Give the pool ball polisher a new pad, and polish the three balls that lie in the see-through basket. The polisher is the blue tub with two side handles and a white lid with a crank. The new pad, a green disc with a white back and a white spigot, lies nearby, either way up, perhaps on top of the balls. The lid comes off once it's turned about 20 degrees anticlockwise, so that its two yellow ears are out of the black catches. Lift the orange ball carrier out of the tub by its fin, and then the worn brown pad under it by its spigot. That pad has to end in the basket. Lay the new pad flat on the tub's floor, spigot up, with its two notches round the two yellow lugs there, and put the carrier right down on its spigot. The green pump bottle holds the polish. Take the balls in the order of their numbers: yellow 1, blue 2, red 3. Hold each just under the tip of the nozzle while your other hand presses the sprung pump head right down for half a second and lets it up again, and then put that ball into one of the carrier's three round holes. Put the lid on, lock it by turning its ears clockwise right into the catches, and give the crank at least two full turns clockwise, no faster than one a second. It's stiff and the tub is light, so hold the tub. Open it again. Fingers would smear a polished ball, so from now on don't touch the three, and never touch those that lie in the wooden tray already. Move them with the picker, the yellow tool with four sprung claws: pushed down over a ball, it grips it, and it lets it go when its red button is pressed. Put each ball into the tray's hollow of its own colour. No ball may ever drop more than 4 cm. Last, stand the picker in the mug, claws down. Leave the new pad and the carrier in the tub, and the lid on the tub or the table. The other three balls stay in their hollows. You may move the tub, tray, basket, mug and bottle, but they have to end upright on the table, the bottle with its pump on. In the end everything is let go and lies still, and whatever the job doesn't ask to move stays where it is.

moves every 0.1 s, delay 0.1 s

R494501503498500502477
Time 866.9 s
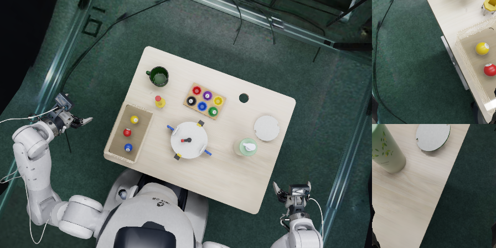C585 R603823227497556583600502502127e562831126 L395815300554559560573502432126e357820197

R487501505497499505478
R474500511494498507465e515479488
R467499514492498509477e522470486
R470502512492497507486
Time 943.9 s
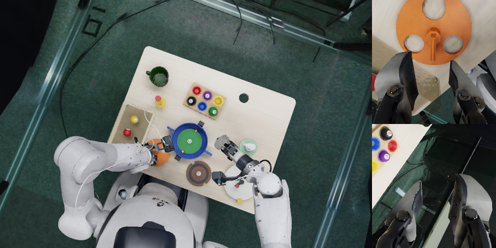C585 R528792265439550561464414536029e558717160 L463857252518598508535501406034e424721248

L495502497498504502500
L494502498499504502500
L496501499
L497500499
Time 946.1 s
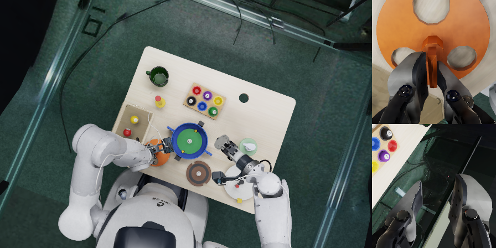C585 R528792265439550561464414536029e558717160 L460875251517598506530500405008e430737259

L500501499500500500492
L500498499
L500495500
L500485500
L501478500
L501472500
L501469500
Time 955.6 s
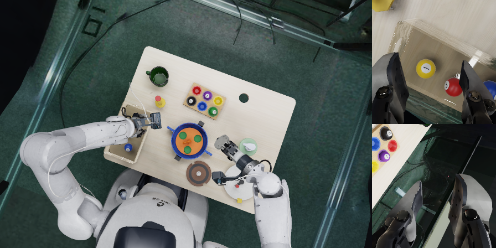C585 R528792265439550561465414536029e558717160 L450853285531593518510515402057e398726253

L481506509501500498500
L483507509501502497500
L479509509500501497500
L483507507
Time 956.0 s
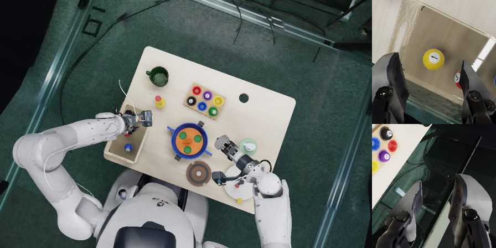C585 R528792265439550561465414536029e558717160 L443856288535592518508516402057e392728254

L487505506500500498500
L491503504e489505500
L492504504500500499500
L493503503
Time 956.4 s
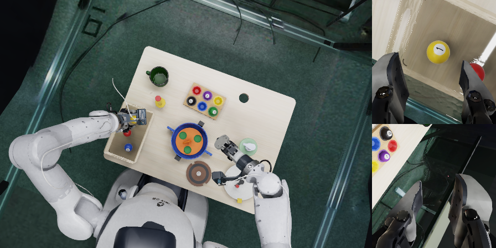C585 R528792265439550561465414536029e558717160 L438858290537591517508516402057e388730254

L494503503501501499500
L495503503
L495503503500500498500
L495503503
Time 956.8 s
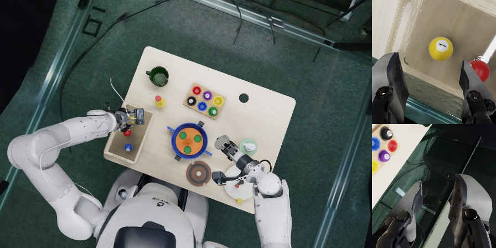C585 R528792265439550561465414536029e558717160 L437859291538591518507516402057e386731254

L494503502
L497501501
hold
hold
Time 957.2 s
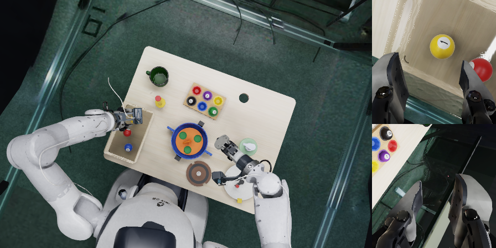C585 R528792265439550561465414536029e558717160 L435859292540590518507516402057e385732254

hold
L500505500
L501511500
L502521499
L504528499
L503531498
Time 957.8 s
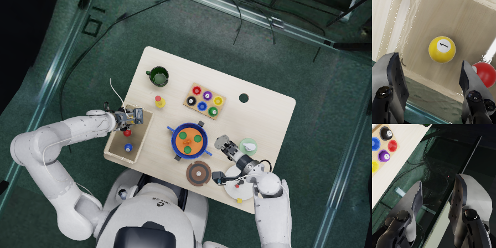C585 R528792265439550561465414536029e558717160 L436865292540590518508516402057e386737257

L502531498
L501526498e500524511
L501523499e499521508
L501515500
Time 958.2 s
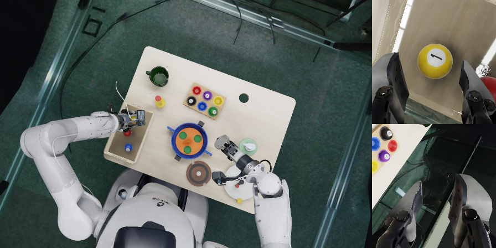C585 R528792265439550561465414536029e558717160 L436876291540590518507516402057e388745262

L501509500
L501504500500501499460
L501501500500501499460
L501500500500500500460
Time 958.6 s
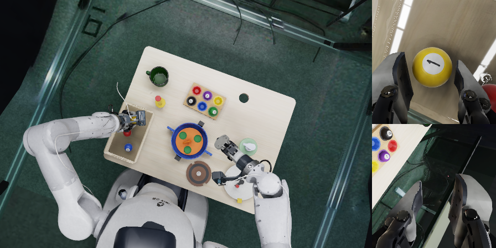C585 R528792265439550561465414536029e558717160 L436879291540590517507516402046e388749264

L500500500500500500460
L500500500500500500461
L501500500500500500461
L501496500
L500492500
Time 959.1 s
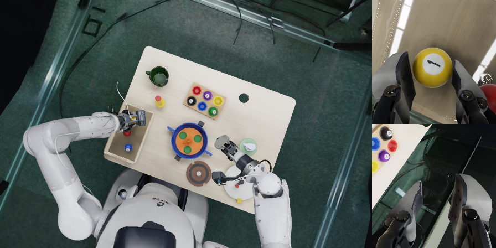C585 R528792265439550561465414536029e558717160 L436879291540590517507516401040e388748263

L500481501
L500472501
L501464502
L501461501
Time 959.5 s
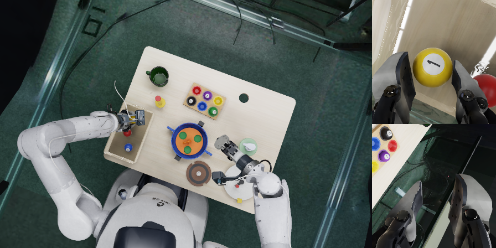C585 R528792265439550561465414536029e558717160 L436872291540590517507515401040e386743261

L500469502
L500478502e489488488
L500490501e491496493
L501496501
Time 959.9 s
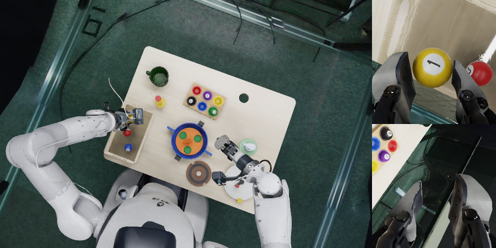C585 R528792265439550561465414536029e558717160 L436861291540590517507516401040e383735255

L502499500
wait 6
R505503499498499498492 L505497499500500497490
R510506498495499496492 L509495498500500495490
R519510497491499493486 L522492495500500490490
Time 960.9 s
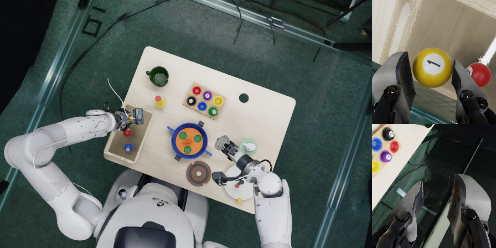C585 R529793265439552559463415537025e557717161 L437860291542589517507515401040e381736255

R525513496489499491491 L532490492500500487490
R521509498492500493494 L525493492499500490490
R519508498492500494493 L525494491498501491490
R520510497490499493494 L531492491499501490490
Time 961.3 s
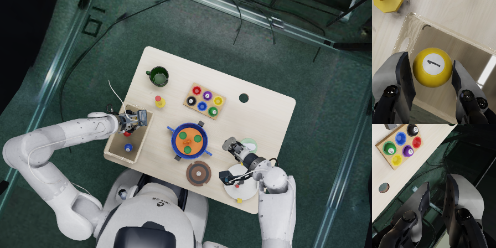C585 R536797263444565550454424547012e555716164 L447857289554582517509514401040e379738255

R523511498490499492500e499501514 L536491489499501490490e495513504
R523510498490499492493e499502514 L536492488499501491490e497514505
R521509497489499493494 L536492489499502491490
R520508498489500493500 L536492488499502490490
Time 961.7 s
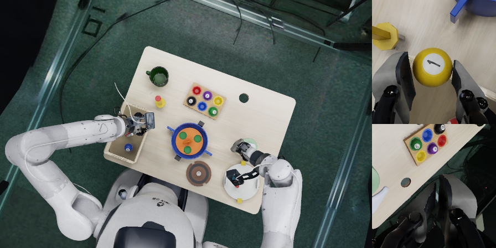C585 R545801261450578539446437557000e553716169 L461853285565575516510512401040e378742256

R513505499494500495500 L522495492499501494490
R513505499494500495500 L522496492499502495490
R516507496490500494500 L530494491499502494490
R520508497489500493500 L536492490499502492490
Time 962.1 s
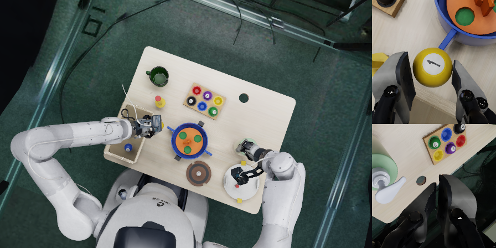C585 R550803260456585529442449563000e551716174 L472851282572568514509510401040e381745259

R513505499493500495500 L522495493499502495490e505508506
R512505498493500495500 L522495494499502495490
R514506496490500494500 L529493493499501494490
R517508496489501493500 L536491490500502493490
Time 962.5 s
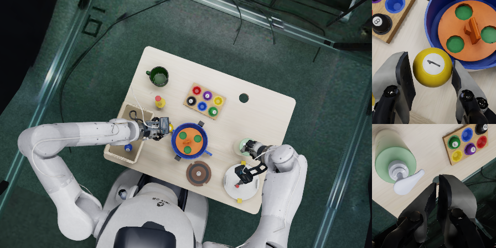C585 R555806258463591518438462568000e549717180 L482848279578562511507508401040e384748262

R511505499493501496500 L522495493500502495490
R509505498493500496500e501505511 L522495493499502495490
R511507497490500495500e500507515 L529494493499502494490
R510507498489500495500 L537491490499503493490
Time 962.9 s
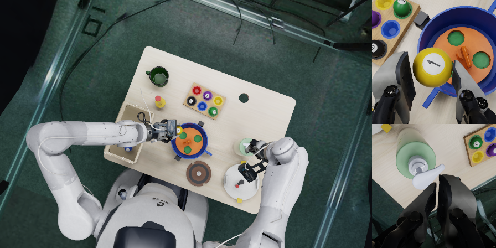C585 R560808257470595506437475573000e547719186 L493845276582556509506507400040e390750265

R506505500493500496500 L522495494500501496490e521498505
R505505500494500496500 L522494494500501496490e522497504
R506507498491500495500 L527493493500503495490
R507509498489501495500 L535490491499503493490
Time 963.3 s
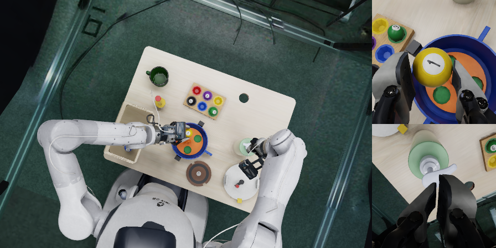C585 R562810256474596497436485575000e546721191 L502843274586551507505507400040e397751267

R505506499493501497500e501507511 L522495494499502496490
R504504500496500498500 L523494494499502496490e523498501
R500503501497500499500 L529492493499502495490e529498501
R499504501496500498500 L535491490500504494490
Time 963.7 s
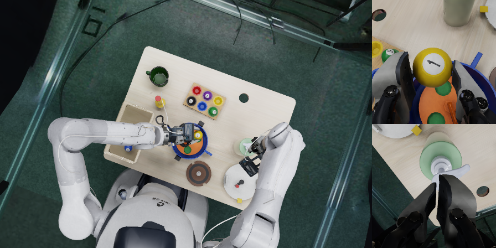C585 R565812255479597486436497577000e545724197 L514839271590544504502505400040e405752268

R499502500497499498500 L522494495500503496490
L522495495499503496490
L529493494499503495490e528500498
Re506501498 L536490491498504494490e535500497
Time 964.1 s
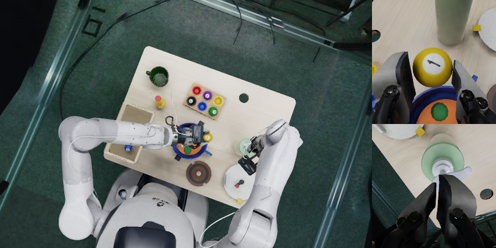C585 R564813255481597483436501577000e545725199 L525836268593538499498504400040e413754268

Re507501497 L522495494500503497490
R498500502 L518496498500502497490
R499500502 L520496496499503496490
L522495495498504496490e525500494
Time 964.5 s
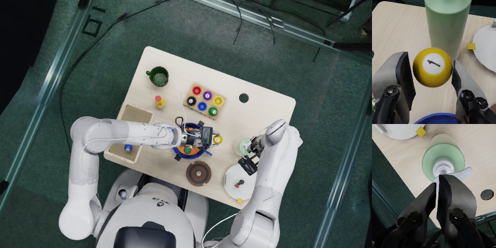C585 R565813255481597482436501576000e546725198 L535834266594533495494503400040e423754267

L518497496499503497490e525496493
L513499498501502498490
L509499500
L507499499499501499490e514497495
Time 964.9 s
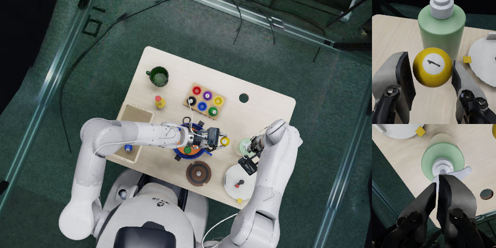C585 R565813255481597482435501576000e546725198 L541832264595529491490502401040e430754266

L507499498e516495493
L506500499500502499490
L505499500
L505500500e512498495
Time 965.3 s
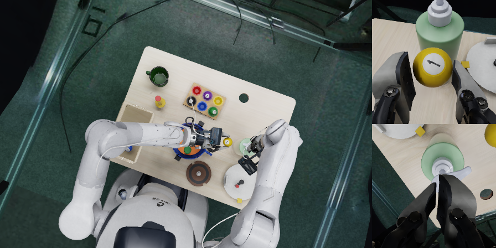C585 R565813255481597482435501576000e546725198 L544832263596527489488501401040e434753264

Re505500497 L505501499500501499490e515496493
Re506500497 L505500499
L503500501
hold
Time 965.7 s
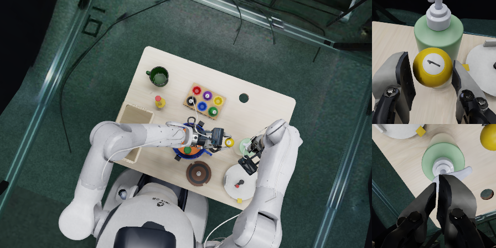C585 R565813255481597482435501576000e548726198 L546832263596526488487500401040e438753262

hold
hold
L504500500
R499501500 L507500499
R498503501 L513500497
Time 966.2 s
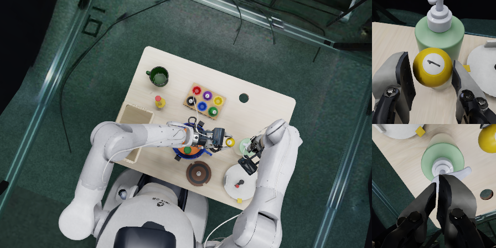C585 R565813255481597482435501576000e548726198 L547832263596526488488501401040e439753262

R497505501 L518501496e518503492
R496507500 L519501495e519503490
R496508500 L516501495
R497509500 L511500498
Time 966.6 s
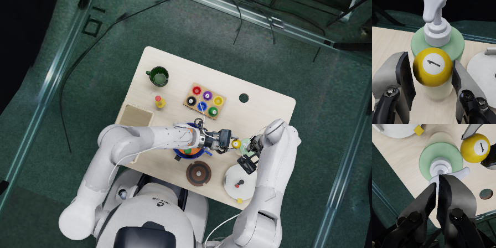C585 R564815256481597483435501576000e548726198 L553832261596526488488501401040e444754260

R497511499 L508500498
R497513498 L504501498
R498513498e508504500 L502501499
R498511499e508504500 Le506499496
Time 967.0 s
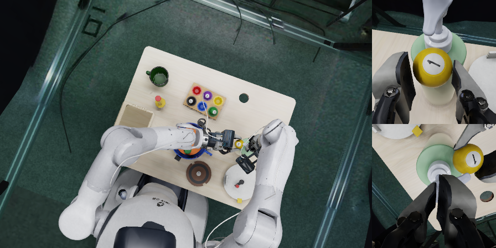C585 R564818256482597483435501576000e548727199 L556832261596526488487501401040e446754259

R498510499 Le506498496
R498511497
R499510497
R498510497
